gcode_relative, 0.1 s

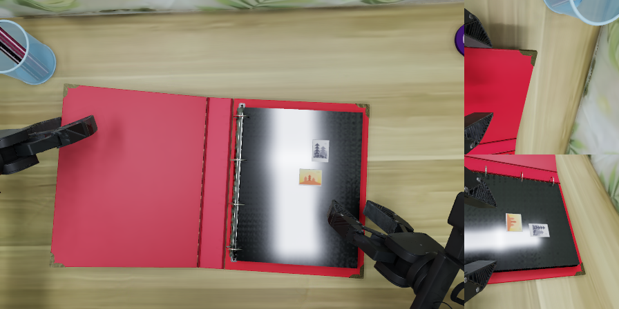R 256 -180 81, 46 40 -80, -4 -89 -46, 70. L 401 285 78, 42 -45 -79, -5 -88 48, 83. Camera 308 -8 720, 6 4 -100, 0 -100 -4

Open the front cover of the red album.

T1 G91 G1 X0.6 Y0.0 Z0.4 A0.0 B0.0 C0.0 S69.8
T2 G91 G1 X0.0 Y3.7 Z-13.1 A1.5 B0.2 C-0.1 S82.7
